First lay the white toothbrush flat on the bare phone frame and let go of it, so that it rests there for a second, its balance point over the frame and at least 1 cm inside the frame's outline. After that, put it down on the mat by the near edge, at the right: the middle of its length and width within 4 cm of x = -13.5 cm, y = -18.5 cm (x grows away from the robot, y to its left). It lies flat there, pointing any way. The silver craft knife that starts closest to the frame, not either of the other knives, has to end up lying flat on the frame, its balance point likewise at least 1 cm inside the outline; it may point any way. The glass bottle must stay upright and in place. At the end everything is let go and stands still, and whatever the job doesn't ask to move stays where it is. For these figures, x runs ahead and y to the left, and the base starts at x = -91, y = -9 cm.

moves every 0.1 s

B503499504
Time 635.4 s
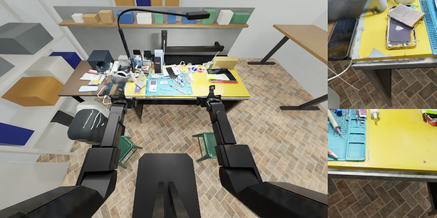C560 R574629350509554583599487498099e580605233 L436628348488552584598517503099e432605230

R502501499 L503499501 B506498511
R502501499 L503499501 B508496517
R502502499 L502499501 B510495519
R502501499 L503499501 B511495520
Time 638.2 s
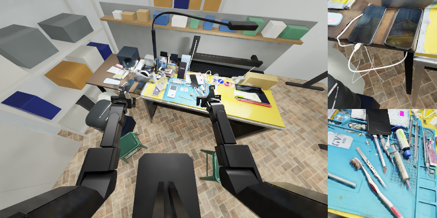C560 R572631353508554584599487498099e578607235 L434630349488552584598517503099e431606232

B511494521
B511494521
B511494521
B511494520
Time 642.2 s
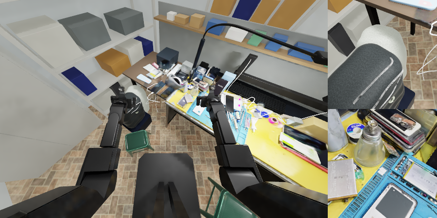C560 R573634351509554584599487498099e579610234 L435633349488552584598517503099e431609231

hold
hold
R509501491497499500494
R517502481494497501494
R529499474494497500488
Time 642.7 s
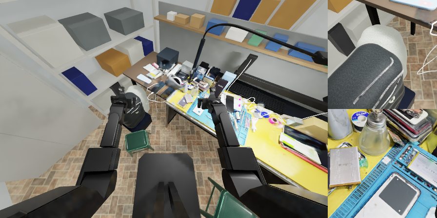C560 R575636346504560580599489503091e582609231 L435633349488552584598517503099e431609231

R536496473494498499491
R530495476495498499495
R528495476494498499491
R528496474493497500491
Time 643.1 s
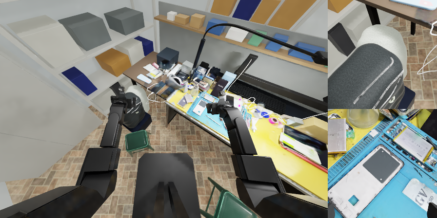C560 R585637335500569572599491508077e592606223 L435633349488552584598517503099e431609231

R530495475494497499495
R531496475494497499490
R529497474494497499490
R530498475494498498500
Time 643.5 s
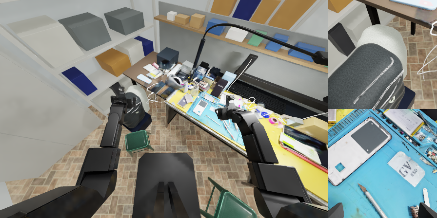C560 R595637325496576565599493514064e601600215 L435633349488552584598517503099e431609231

R529498474493497499491
R528497474493497500491
R530497475493497499495
R530498475493497499491
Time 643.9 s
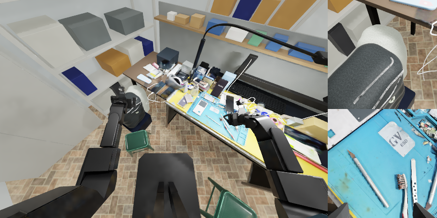C560 R604637314492582556598496520052e610594209 L435633349488552584598517503099e431609231

R530499474493497499491
R530500474493498499495
R531506473491498499491
R530509473490498500491
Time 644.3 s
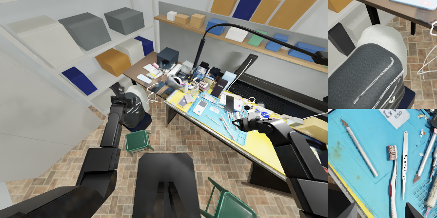C560 R613638304488588547597499526038e617587204 L435633349488552584598517503099e431609231

R530510475491498499495
R520518487493500498500
R508523497494501499500
R500524502495500500500
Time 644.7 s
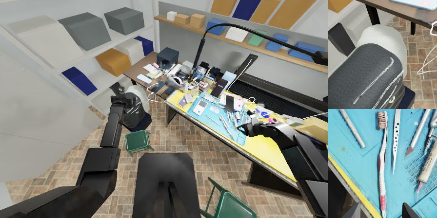C560 R620645298490592537596500527036e621583204 L435633349488552584598517503099e431609231

R498519505497500500500
R498516504498500500500
R496511502
R496509503
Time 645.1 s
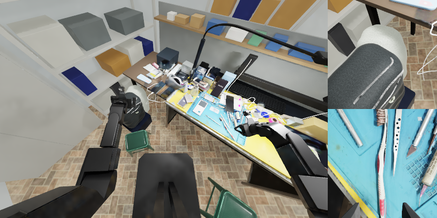C560 R620649299490593535596500527036e621584207 L435633349488552584598517503099e431609231

R496508504499500500500
R495510504
R495510504
R496511503498500501500
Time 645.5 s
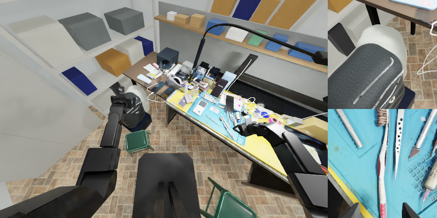C560 R619652299491594534596500527036e620585209 L435633349488552584598517503099e431609231

R496510503
R496507504
R496504502
R497503502
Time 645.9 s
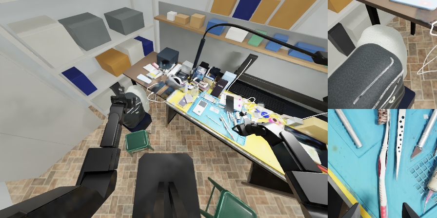C560 R619653300491594533596500527036e620586210 L435633349488552584598517503099e431609231

R497502503
R497502503
R497502503
R497502502
R499502501
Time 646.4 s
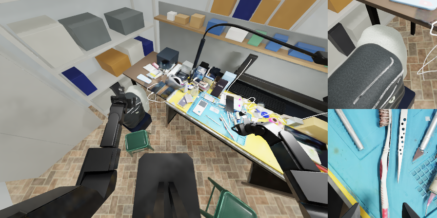C560 R619654300490594533596501527036e619586210 L435633349488552584598517503099e431609231

R500501500
hold
hold
R499507502498501499495
R499513503496502498495
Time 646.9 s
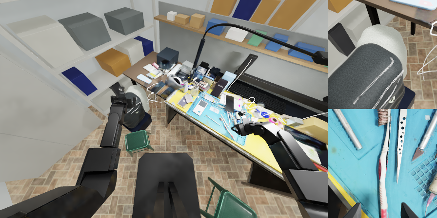C560 R619655301492595531596500527032e619587212 L435633349488552584598517503099e431609231

R497522505495502499492
R498525505495501500495
R500524503495502500500
R501513501497502499500
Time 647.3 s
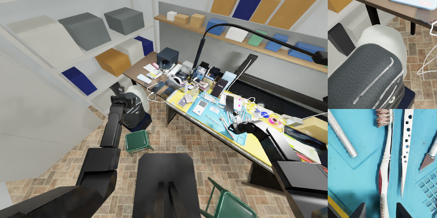C560 R618663303493596526597500526026e617589217 L435633349488552584598517503099e431609231

R500511500
R500511501
R500512501
R499510501
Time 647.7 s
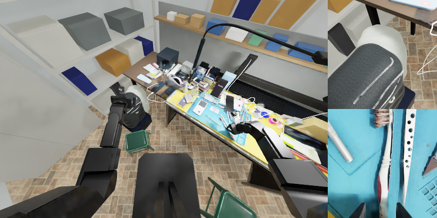C560 R618667303494596526597500525026e616591220 L435633349488552584598517503099e431609231

R500509501
R500509501
R500509501
R499509501
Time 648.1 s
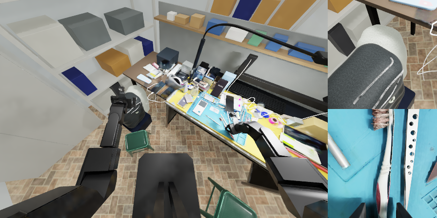C560 R618670304494596526597500524026e615591221 L435633349488552584598517503099e431609231

R499506500
R500502500
R501500500
hold
R501500500500500500495
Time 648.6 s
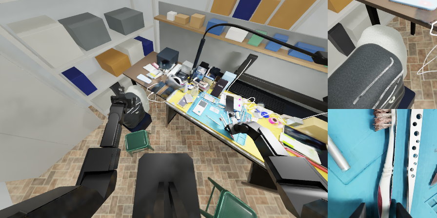C560 R617671304494597525597500524025e615591222 L435633349488552584598517503099e431609231

R501500500500500500495
R501500500500500500490
R501500500500500500490
R501500500500500500491
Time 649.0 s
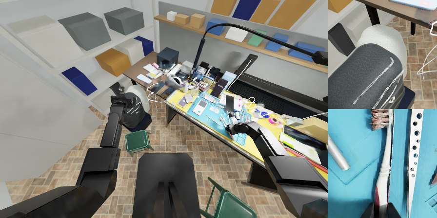C560 R617671304494597525597500525011e615591222 L435633349488552584598517503099e431609231

R501500500500500500494
R501500500500500500495
R501500500500500500495
R501500500500500500495
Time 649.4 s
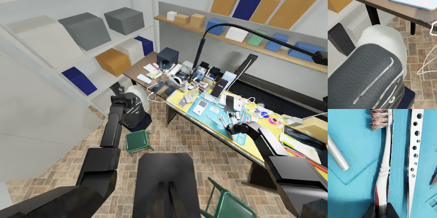C560 R617671304494597525597500525009e615591222 L435633349488552584598517503099e431609231

R500501500500500500505
R500492500
R500482500
R492472511501504500500
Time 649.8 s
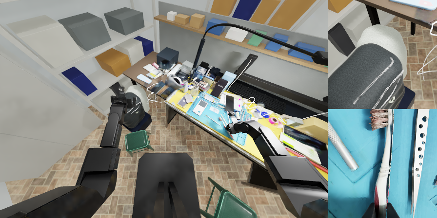C560 R616669304492597523597502525010e615591222 L435633349488552584598517503099e431609231

R488465522502509499500
R478476531504511500500
R467490535504511502500
R470495533503511502500
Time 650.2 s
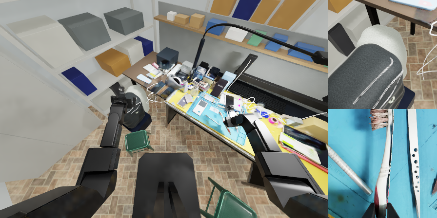C560 R610662314499597524600500506010e608597226 L435633349488552584598517503099e431609231

R474495532503511501500
R474498530501512501500
R472499529501510502500
R472500529501510501500
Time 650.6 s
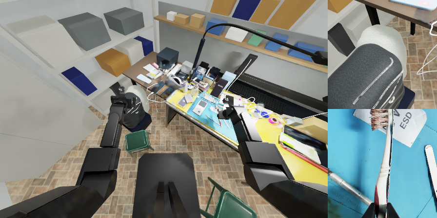C560 R602660326504596526599499489010e598602236 L435633349488552584598517503099e431609231

R475502526500512500500
R473503525500511502500
R471502527500511502500
R474502527499512501500
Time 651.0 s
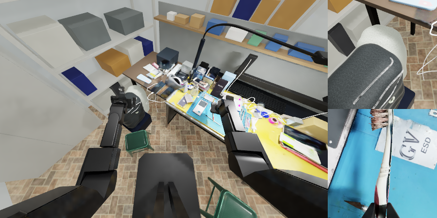C560 R594660336509596525596499471010e588604246 L435633349488552584598517503099e431609231

R473502526499511502500
R472502527500511502500
R474504525500511501500
R475504523499510501500
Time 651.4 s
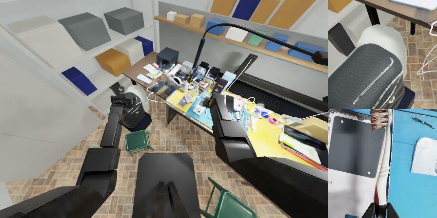C560 R585660347512596524590499456010e578604258 L435633349488552584598517503099e431609231

R482504514499506502500
R489510508499504501500
R494514505499505500500
R490516503498504501500
